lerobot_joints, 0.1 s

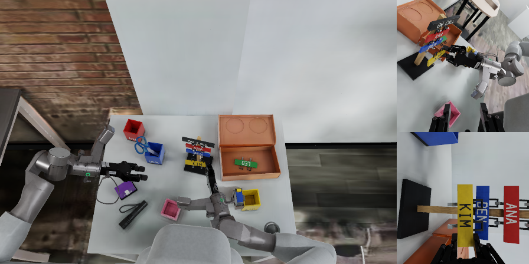R joints 22 41 -74 -125 -58 64 15, 415 -51 127, 94 20 -27, 28 -1 96, 23. L joints -35 86 35 -112 -84 48 -54, 333 172 264, 4 -89 -45, -74 -33 58, 47. Camera 15 -21 1214, 45 1 -89, 2 -100 0
{"right_j1.pos": 21.6, "right_j2.pos": 40.9, "right_j3.pos": -74.0, "right_j4.pos": -124.8, "right_j5.pos": -57.8, "right_j6.pos": 63.6, "right_j7.pos": 14.6, "right_grip.pos": 33, "left_j1.pos": -35.0, "left_j2.pos": 85.7, "left_j3.pos": 34.9, "left_j4.pos": -112.0, "left_j5.pos": -84.4, "left_j6.pos": 48.2, "left_j7.pos": -54.5, "left_grip.pos": 66}

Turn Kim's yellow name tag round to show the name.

{"right_j1.pos": 19.2, "right_j2.pos": 34.9, "right_j3.pos": -72.6, "right_j4.pos": -122.9, "right_j5.pos": -65.5, "right_j6.pos": 68.3, "right_j7.pos": 21.9, "right_grip.pos": 0, "left_j1.pos": -35.4, "left_j2.pos": 87.2, "left_j3.pos": 34.4, "left_j4.pos": -111.9, "left_j5.pos": -84.2, "left_j6.pos": 47.1, "left_j7.pos": -54.4, "left_grip.pos": 68}
